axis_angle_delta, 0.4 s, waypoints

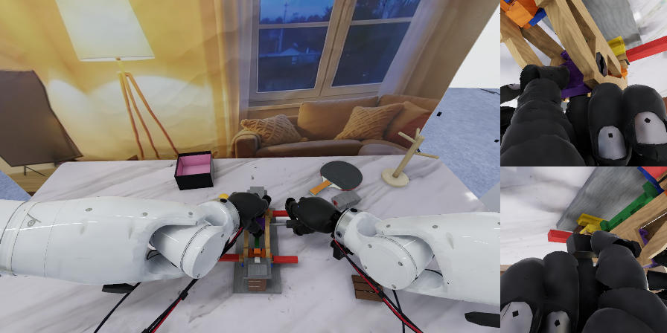R 465 -112 125, 3 50 -86, -100 4 -1, 12, tips -49 -118 188, -40 -138 195, -50 -116 104, -25 -109 113, -14 -106 107. L 463 -26 137, 0 -50 -87, 100 -3 2, 14, tips -16 125 205, -5 135 201, -23 116 122, -2 109 119, 11 106 112. Camera 164 -9 619, 72 1 -69, 0 -100 -2

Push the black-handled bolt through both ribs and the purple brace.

right position: 0.0 0.0 -0.1; rotation: 0.71 -0.37 0.60 0.1; gripper: 0.0; thumb: 0.0 0.0 0.0; index: 0.0 -0.1 0.0; little: 0.0 0.0 0.0
left position: 0.0 0.0 0.0; rotation: -0.45 -0.37 0.81 0.1; gripper: 1.3; thumb: -0.1 -0.1 0.0; index: 0.0 0.1 0.1; little: 0.0 0.0 0.0
